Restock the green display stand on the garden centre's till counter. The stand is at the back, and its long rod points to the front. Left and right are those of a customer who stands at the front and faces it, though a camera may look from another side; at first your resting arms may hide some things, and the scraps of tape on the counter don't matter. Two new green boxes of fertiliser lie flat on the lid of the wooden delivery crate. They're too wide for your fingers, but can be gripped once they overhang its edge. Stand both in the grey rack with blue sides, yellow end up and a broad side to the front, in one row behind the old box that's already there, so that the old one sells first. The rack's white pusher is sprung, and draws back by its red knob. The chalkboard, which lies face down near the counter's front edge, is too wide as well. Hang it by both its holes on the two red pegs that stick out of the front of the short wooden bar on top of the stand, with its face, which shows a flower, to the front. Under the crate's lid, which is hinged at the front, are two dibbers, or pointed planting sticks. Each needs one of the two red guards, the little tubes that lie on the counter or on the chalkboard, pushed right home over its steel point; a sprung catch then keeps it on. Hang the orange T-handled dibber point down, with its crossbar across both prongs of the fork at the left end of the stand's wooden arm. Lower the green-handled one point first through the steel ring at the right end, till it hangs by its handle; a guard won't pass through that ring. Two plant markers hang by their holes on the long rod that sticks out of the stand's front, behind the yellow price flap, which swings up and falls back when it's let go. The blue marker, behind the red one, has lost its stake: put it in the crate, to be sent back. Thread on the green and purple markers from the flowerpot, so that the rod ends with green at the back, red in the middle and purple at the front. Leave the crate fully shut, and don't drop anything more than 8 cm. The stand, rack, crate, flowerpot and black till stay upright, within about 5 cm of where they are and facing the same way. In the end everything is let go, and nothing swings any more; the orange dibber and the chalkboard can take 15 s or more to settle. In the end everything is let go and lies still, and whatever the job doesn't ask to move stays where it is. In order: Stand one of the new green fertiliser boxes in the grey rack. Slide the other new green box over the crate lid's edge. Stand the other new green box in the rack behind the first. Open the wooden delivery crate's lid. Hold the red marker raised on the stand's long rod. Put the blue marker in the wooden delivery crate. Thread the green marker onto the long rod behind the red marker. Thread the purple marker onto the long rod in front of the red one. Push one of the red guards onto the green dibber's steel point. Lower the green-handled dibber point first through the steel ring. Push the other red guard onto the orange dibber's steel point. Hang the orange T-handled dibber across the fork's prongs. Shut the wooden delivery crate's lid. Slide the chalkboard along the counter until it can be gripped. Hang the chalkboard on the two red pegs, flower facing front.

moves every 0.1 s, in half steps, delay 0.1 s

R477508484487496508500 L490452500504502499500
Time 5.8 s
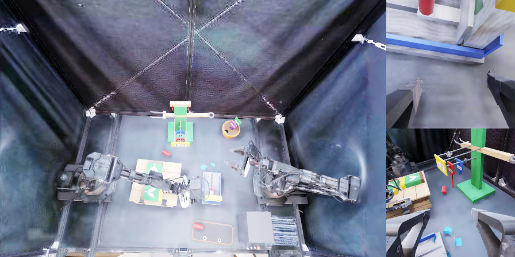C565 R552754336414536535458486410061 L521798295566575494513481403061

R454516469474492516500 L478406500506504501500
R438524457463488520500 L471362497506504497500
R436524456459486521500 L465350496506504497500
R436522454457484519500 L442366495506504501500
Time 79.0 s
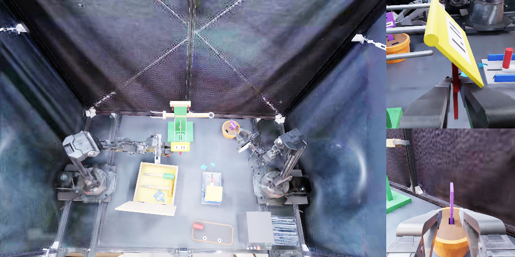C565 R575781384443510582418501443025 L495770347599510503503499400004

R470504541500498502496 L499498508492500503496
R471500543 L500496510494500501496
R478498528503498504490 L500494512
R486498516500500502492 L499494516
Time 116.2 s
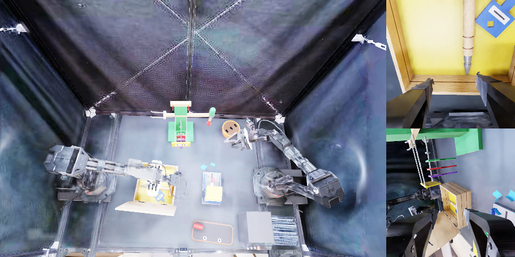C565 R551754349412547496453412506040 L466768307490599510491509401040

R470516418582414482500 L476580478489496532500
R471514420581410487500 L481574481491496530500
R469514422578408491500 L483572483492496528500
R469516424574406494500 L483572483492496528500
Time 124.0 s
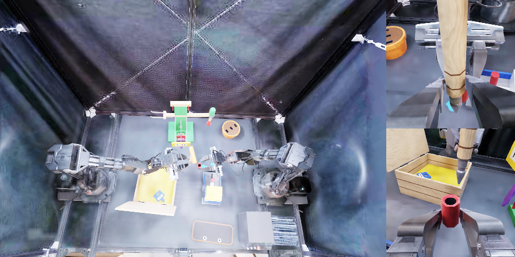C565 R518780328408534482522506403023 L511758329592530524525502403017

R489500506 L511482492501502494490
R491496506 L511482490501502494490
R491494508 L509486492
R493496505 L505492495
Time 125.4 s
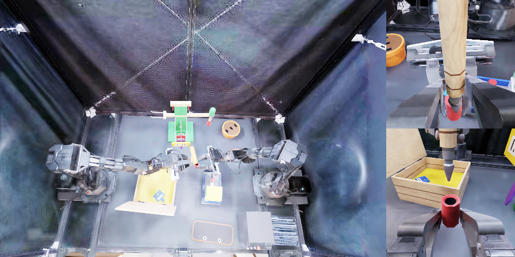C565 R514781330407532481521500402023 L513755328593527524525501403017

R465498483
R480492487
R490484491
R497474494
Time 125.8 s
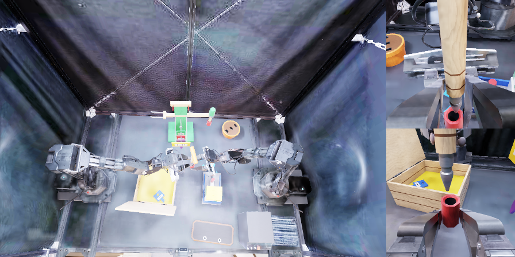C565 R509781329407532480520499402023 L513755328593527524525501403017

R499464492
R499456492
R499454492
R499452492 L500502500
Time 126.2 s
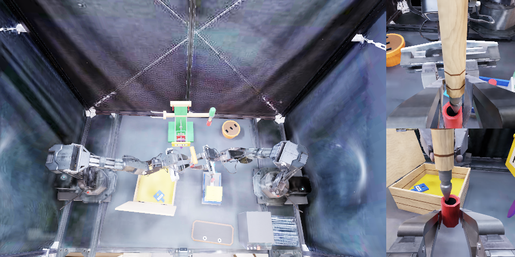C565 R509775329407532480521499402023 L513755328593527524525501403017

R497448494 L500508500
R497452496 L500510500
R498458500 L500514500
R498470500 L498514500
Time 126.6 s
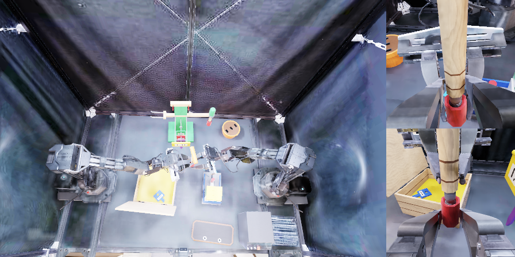C565 R510770328408533479521498402023 L513755329594525524525501403017

R496474501503500506490 L498514500
R494476501503500508490 L496516501
R494476503503500508490 L496516501
R494476501503500506490 L496516501
R494478501503500506490 L496516501
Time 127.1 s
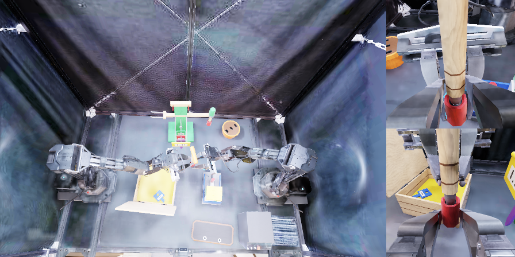C565 R510769328408533479521499402023 L513755329594525524525501403018

R496482501 L496516501
R496486501 L496516501
R498494498 L498510498
R498494498 L498508498
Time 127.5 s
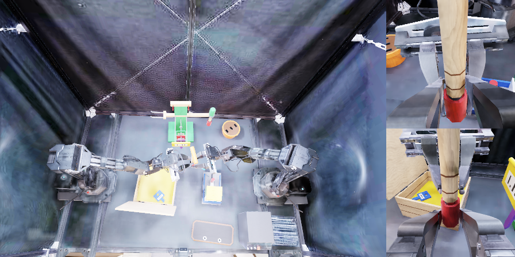C565 R509768328407532480521500402023 L513756329594526524525501403018

R498494500 L498508498
R498496500 L498508498
R498494500 L498506498
R500496500 L498506498
R500496500 L498506498
R500496500 L498506498
R500496500 L498506498
R500496498 L498506498
R500496500 L500504498
R500496500 L500504498
R500496500 L498506498
L498506498
L498506498
L498508498
L498508498
L500504498
L500498500
R500500500498500500507
hold
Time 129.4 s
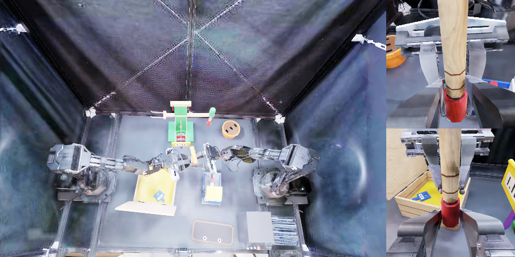C565 R509767328407531480521500402023 L513755329594525524525501403018

R500502500500500500517
R500502502500500500517
R534506507499500496510 L502494502
R567512513499500492500 L502486502
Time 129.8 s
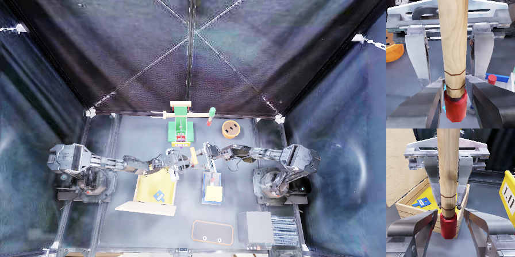C565 R509763328406528479522502402039 L513758328593528524524501403018

R577494500502508502500 L457496511506502513490
R568484481506514513500 L414504518513506530490
R552478449509514521500 L383502529512508535490
R542478434510516523500 L376504537506506534490
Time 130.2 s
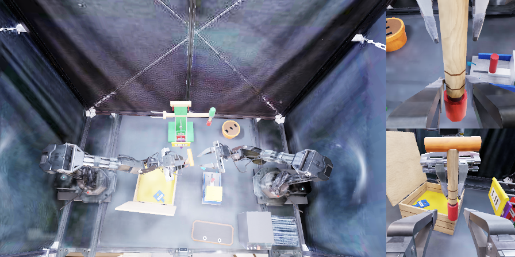C565 R520754327402517487515510402039 L501759329589541522518512402018

R524486421509512517500 L372508537503508530490
R511496417506508511500 L374508533500510526490
R494510416505506503500 L376510537499508518490
R484518417504504497500 L379512540494504511490
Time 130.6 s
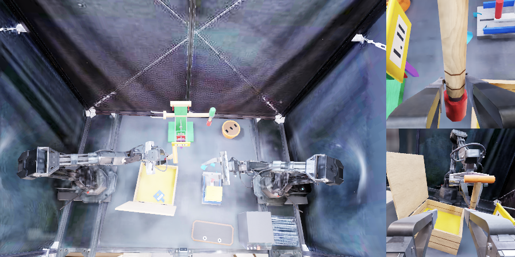C565 R521745312400501493507521402039 L479762335581556517507519402018

R476528415504504489500 L390516557489498506490
R466528416504506487500 L400520571485492505490
R461528413503508481495 L418524591480488499490
R460530415503508479495 L431526598477488496490
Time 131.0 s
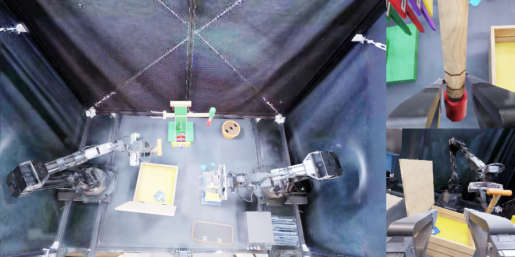C565 R516744297400502497503525403038 L461765348578560515508515401018

R460532415500508474500 L449528610474490488490
R458530416497510472500 L464520615474494480490
R453530414495510468500 L480508625480500467490
R451530413493508469500 L491500629487506458490
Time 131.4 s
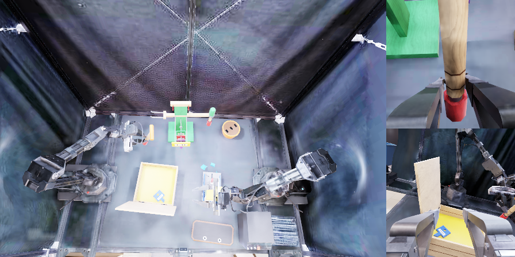C565 R509743285401512504499525403035 L453771364581557510510503401017

R446530418488508465500 L499494632497508446490
R441530423486506464500 L504490633506510440490
R438536443488502474500 L502488589505506459490
R438542466493500483500 L499486545502500477490
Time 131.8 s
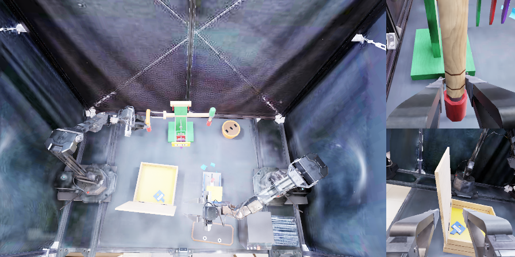C565 R500744273405529509497519402035 L453772385594533503504500400018

R444542483498498490500 L501486516500498490490
R449540498503498493500 L501486508501498494490
R469530507504498497488 L501488506
R485524509506496499488 L501488506
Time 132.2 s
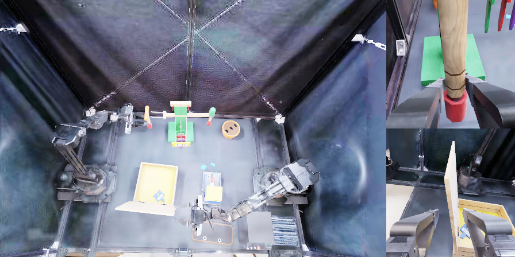C565 R491748271406533509496515401030 L453772388596528504504500400018

R496516523494500503488 L501490506
R498516539483502507494 L499494504
R505518568465508512500 L498496502
R508518586454512516500
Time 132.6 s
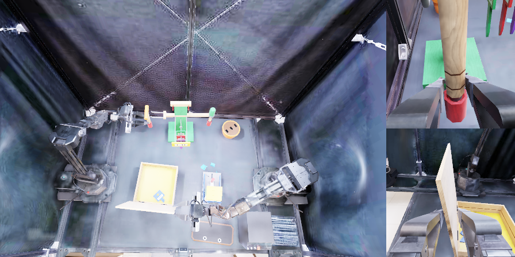C565 R490747276404528507492500400019 L453771388596526504504500400018

R510528598448514515500
R512538595446512515500
R514552587445510511500
R514562583446508507500
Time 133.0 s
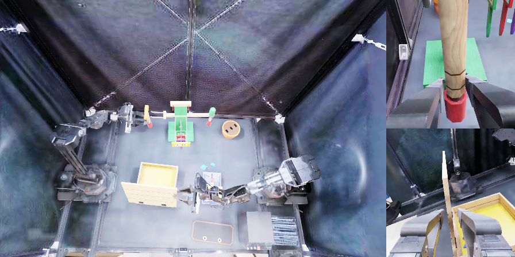C565 R490748292403520509483462409019 L453771389596526504504500400018

R514572575446506503500
R513586569445506499500
R512600561442508493500
R513610555441508489500
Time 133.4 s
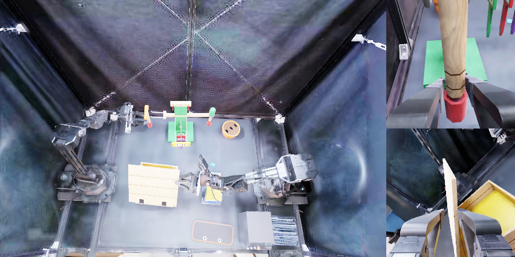C565 R492757308402517510480423439019 L453771389596526504504500400018

R513618544441508485500
R514624534441508483500
R513616520446508482500
R514608510452508481500
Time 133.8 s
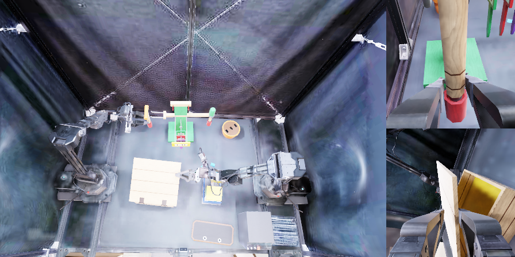C565 R492771317404524510474406477019 L453771389596526504504500400018

R514598500461506482500
R514590498465506483500
R513568494480502487511
R513550492490498489511
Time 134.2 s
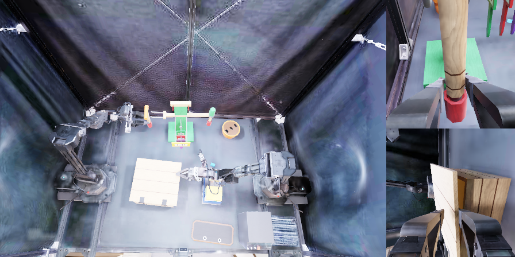C565 R492782319406531510469405502023 L453771389596526504504500400018

R539526490498496490507
R567514487500496490500
R559508488503496491500
R537514490501496494500
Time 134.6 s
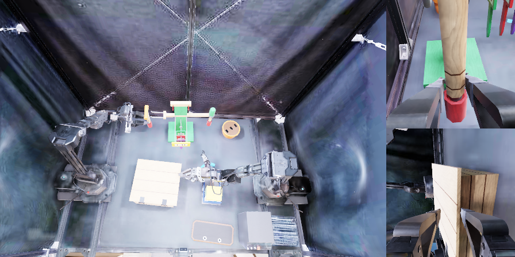C565 R498781318406532509468405504030 L453771389596526504504500400018

R521524491503496491500
R517526491503496491500
R517528491503496491500
R517528491503496491500
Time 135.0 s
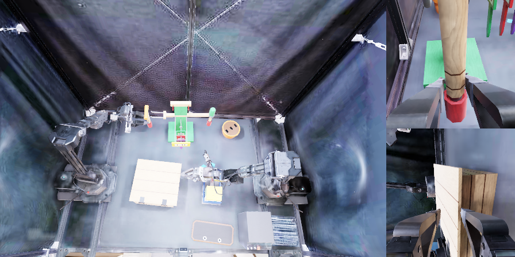C565 R499781318406532509468405504030 L453771389596526504504500400018

R513522494503496493500
R507518495501496496500
R504512497
R502510500
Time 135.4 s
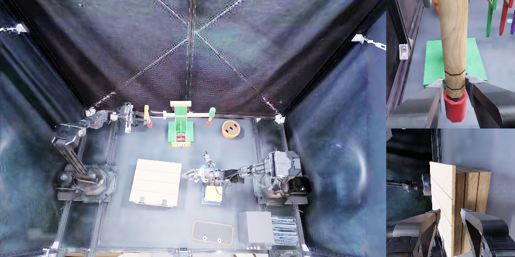C565 R501783317406534507466406502030 L453771389596526504504500400018

R502506502
R502504502
hold
hold
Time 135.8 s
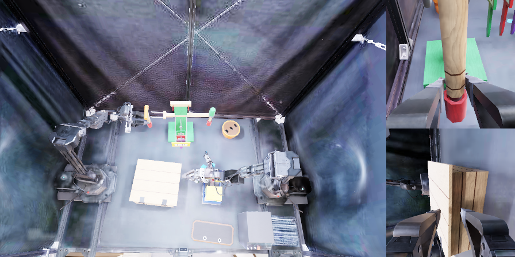C565 R501784317407535507465406502030 L453771389596526504504500400018

hold
hold
R501462496506498499500 L504498501
R504424487512494500500 L507496503
R506394473516490501500 L515498504498502500490
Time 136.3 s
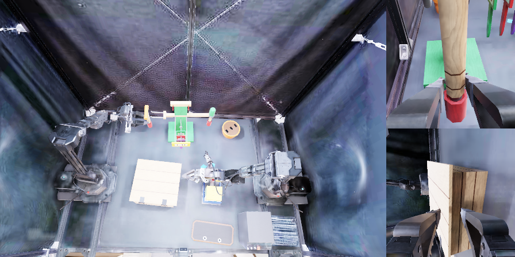C565 R502780317407536507464407499030 L453771389596526504504500400018

R508388460516486501500 L521498507
R514408435516478497500 L535500502
R517424416515474493500 L545504501
R522454401514468486505 L549506500
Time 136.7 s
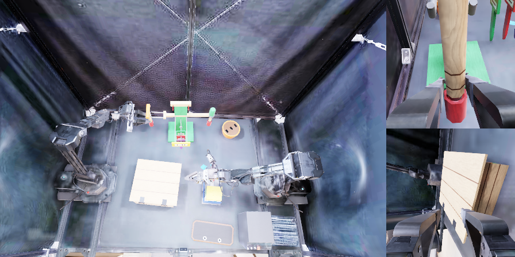C565 R505766307408539501461409486030 L457770390596526504504501400018

R525474393513466482505 L549508500
R527488394517464479500 L547510500
R529494392516462477500 L547510500
R538500397516462475500 L533520501
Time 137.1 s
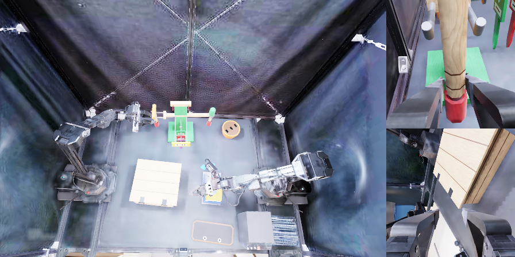C565 R511766289416553486453418469034 L464770390596526504504501400018

R544506399516460473500 L520528501
R554514410516460473500 L512532500
R561518415516460471500 L508534501
R569522426515460469505 L508524499498500500506
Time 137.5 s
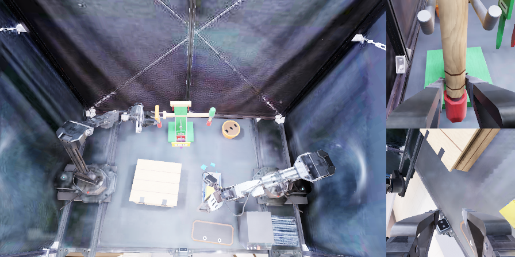C565 R520771275431568476448430451034 L466774390596526504504500400018

R574526433517460467505 L508516497
R577528439518460465500 L505510493498502500514
R579532438518458465500 L505510491496502503508
R579540440520456462500 L505510493496502503517
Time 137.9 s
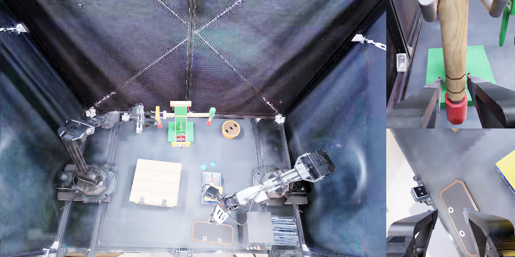C565 R536779263458586470449451429038 L466775391596526505505501400027

R579542440520454460500 L505512493496502503512
R580542442519452458500 L489506494498502500508
R582542444519452456500 L473498494
R581548450520454452505 L457492495
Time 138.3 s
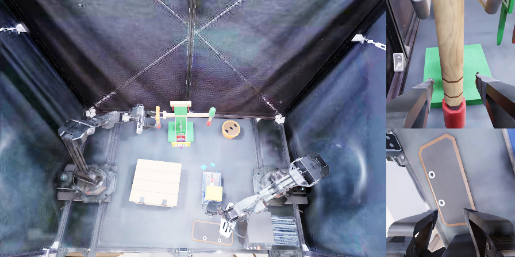C565 R552788254491596475463474411038 L466776389596526503503500400039

R582552454522454450505 L443486501
R577558463523456445500 L433478501500498500507
R574562468523458443500 L429474500500498500507
R545536478514474463500 L451480500
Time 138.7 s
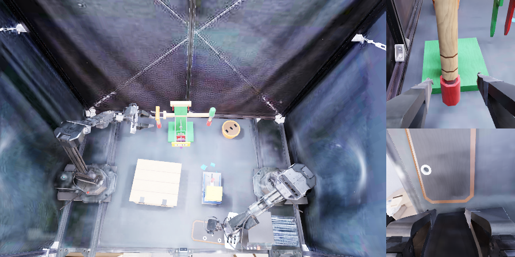C565 R564798249523597490481495402043 L457774389596526503503499400043

R520512487506488485500 L475488498
R502494489 L493492495
R497492492 L497492496
R497492492 L498492498
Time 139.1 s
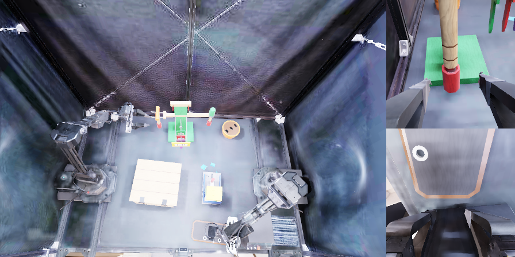C565 R569802248535594498489502401043 L453773390596526504504499400045

R497492492 L497492496
R497494492 L498494498
R499496494
hold
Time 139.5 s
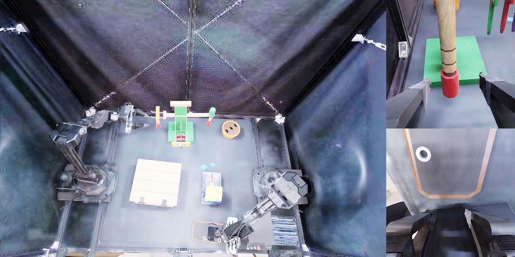C565 R568801248535594497489501401043 L453772389596526503504499400045

hold
hold
hold
hold
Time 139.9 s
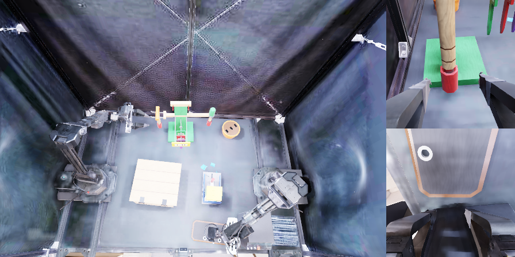C565 R569801247535594497489501401043 L453772389596526504504499400045

hold
hold
hold
hold
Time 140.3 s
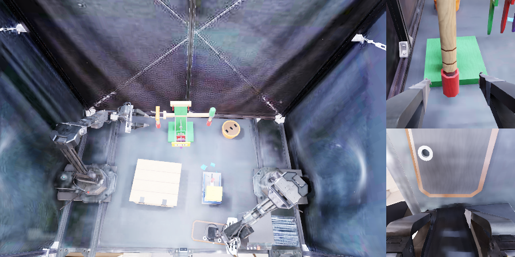C565 R569801247535594497489501401043 L453772389596526504504499400045

hold
hold
hold
hold
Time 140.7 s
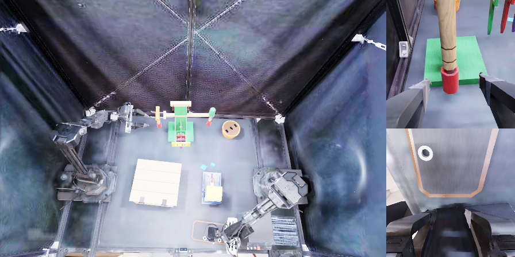C565 R569801247535594497489501401043 L453772389596526504504499400045

hold
hold
hold
hold
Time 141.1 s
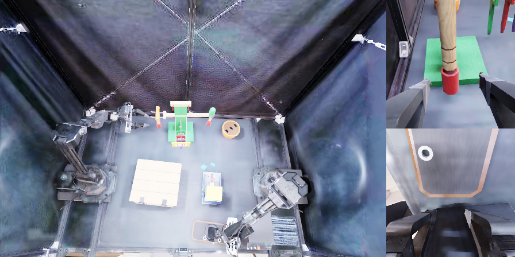C565 R569801247535594497489501401043 L453772389596526504504499400045

hold
hold
hold
hold
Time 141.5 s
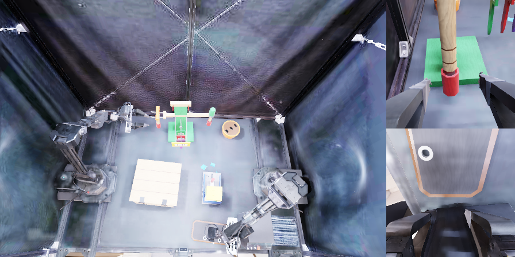C565 R569801247535594497489501401043 L453772389596526504504499400045

hold
hold
hold
hold
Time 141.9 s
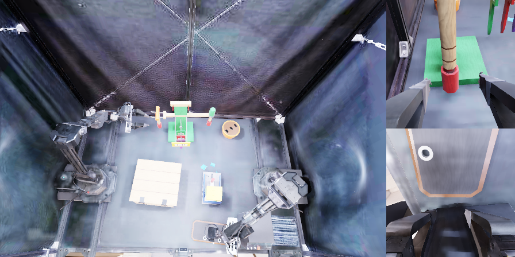C565 R569801247535594497489501401043 L453772389596526504504499400045

hold
hold
hold
hold
